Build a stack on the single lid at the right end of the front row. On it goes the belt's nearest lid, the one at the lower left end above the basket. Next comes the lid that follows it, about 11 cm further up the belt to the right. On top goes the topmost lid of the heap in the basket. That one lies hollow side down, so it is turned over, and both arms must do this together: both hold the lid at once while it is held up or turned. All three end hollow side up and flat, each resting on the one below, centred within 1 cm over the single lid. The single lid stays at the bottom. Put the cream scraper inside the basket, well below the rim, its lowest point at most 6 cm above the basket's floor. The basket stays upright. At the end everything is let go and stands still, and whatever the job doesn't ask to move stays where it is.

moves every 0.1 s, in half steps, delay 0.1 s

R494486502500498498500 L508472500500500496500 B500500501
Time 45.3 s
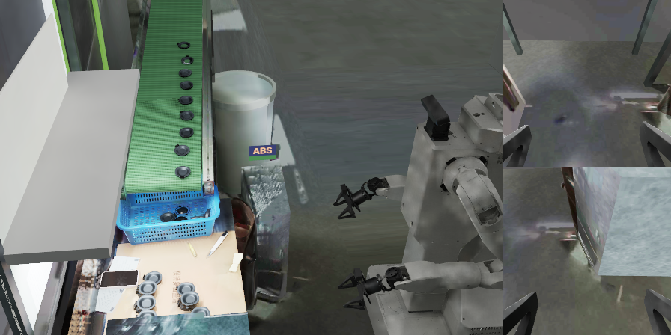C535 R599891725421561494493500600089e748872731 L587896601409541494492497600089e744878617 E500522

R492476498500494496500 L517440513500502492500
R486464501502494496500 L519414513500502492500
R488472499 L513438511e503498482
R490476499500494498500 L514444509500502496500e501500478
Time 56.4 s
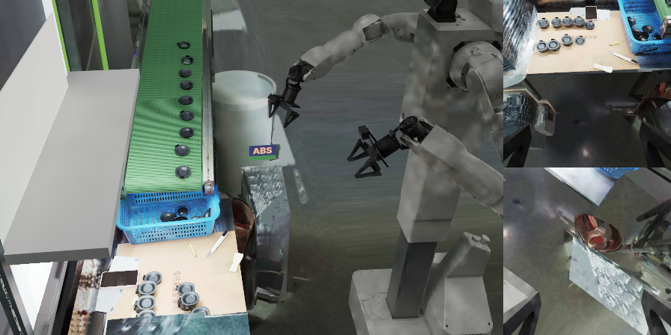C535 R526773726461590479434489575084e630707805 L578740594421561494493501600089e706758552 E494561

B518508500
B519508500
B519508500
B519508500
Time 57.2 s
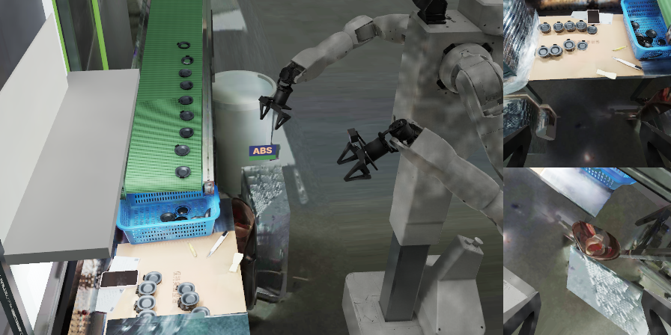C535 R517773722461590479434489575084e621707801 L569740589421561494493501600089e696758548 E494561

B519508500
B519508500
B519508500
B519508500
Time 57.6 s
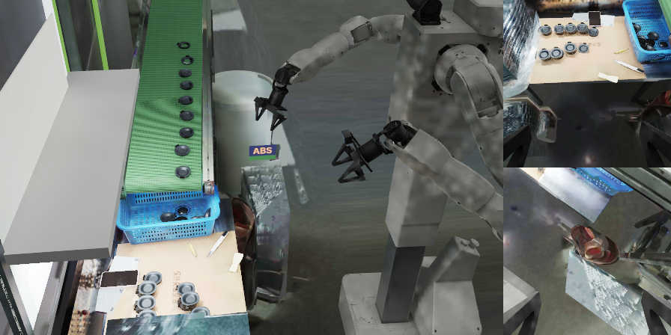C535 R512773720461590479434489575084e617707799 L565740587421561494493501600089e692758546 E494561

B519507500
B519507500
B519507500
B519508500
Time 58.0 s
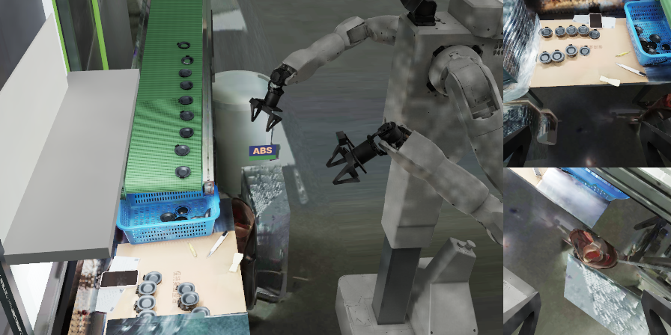C535 R508773718461590479434489575084e612707797 L560740585421561494493501600089e687758544 E494561

B519508500
B519508500
B519508500
B519508500
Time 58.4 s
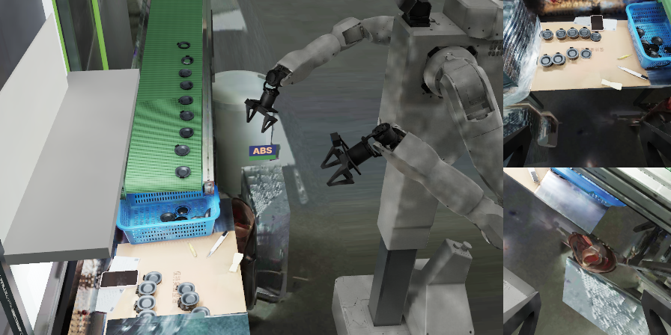C535 R503773716461590479434489575084e607707795 L555740583421561494493501600089e683758542 E494561

B518508500
B518508500
B518508500
B519508500
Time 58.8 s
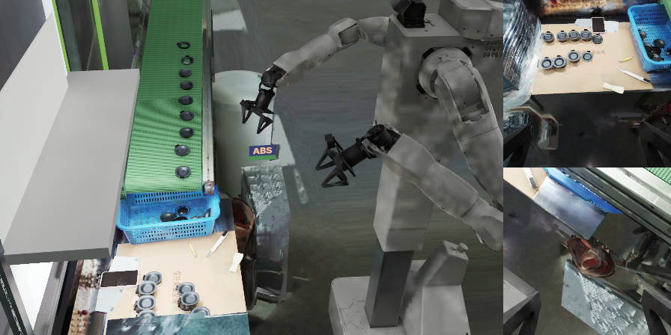C535 R499773714461590479434489575084e603707793 L551740581421561494493501600089e678758540 E494561

B519508500
B519508500
B519508500
B519508500
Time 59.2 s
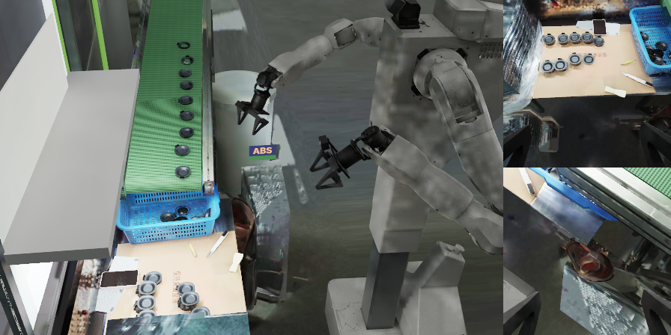C535 R494773712461590479434489575084e598707790 L546740579421561494493501600089e674758538 E494561

B519508500
B519507500
B519507500
B519507500
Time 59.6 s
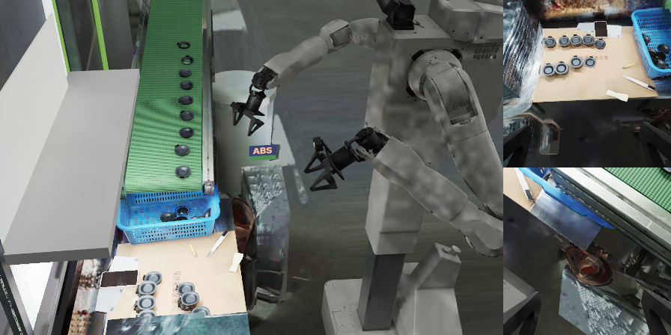C535 R489773710461590479434489575084e594707788 L542740577421561494493501600089e669758536 E494561

B519508500
B519508500
B519508500
B519508500
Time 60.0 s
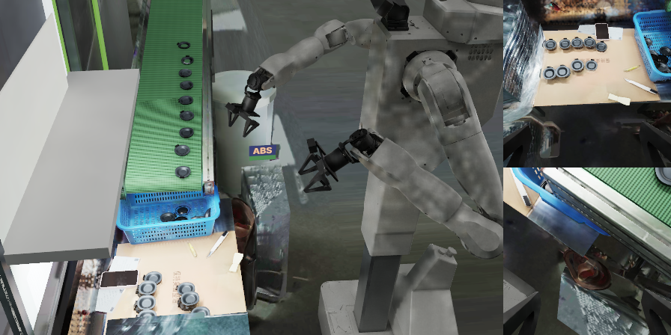C535 R485773708461590479434489575084e589707786 L537740575421561494493501600089e664758534 E494561

B519508500
B519508500
B519508500
B519508500
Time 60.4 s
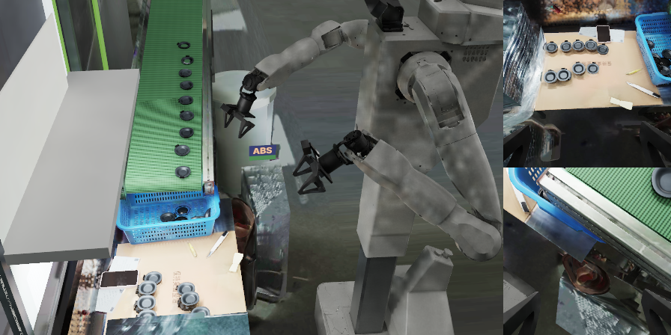C535 R480773706461590479434489575084e585707784 L533740573421561494493501600089e660758531 E494561

B519508500
B519508500
B518508500
B518508500
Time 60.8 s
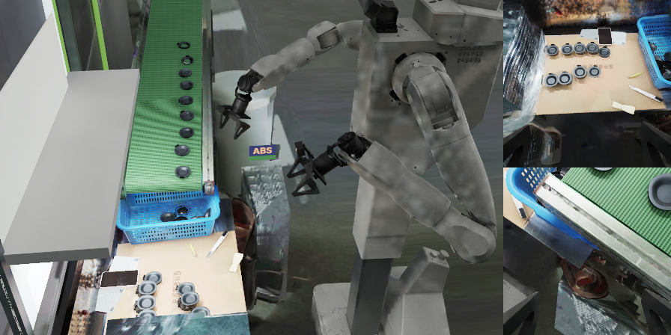C535 R476773704461590479434489575084e580707782 L528740571421561494493501600089e655758529 E494561

B518508500
B519507500
B519507500
B519507500
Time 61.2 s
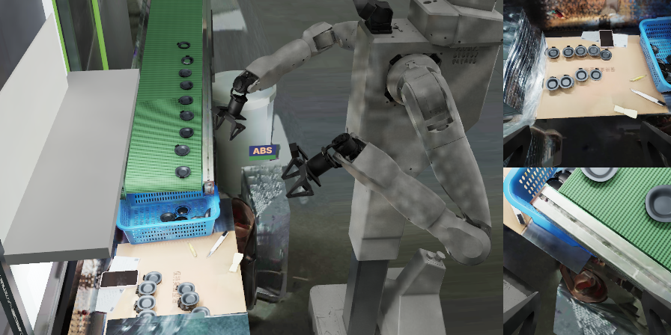C535 R471773702461590479434489575084e576707780 L523740569421561494493501600089e651758527 E494561

B519508500
B519508500
B519508500
B519508500
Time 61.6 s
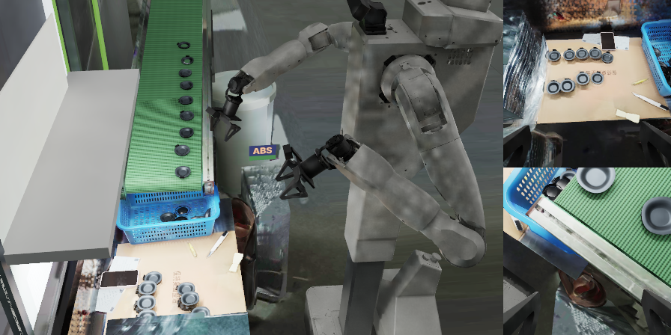C535 R466773700461590479434489575084e571707778 L519740567421561494493501600089e646758525 E494561

B519508500
B519508500
B519508500
B519508500
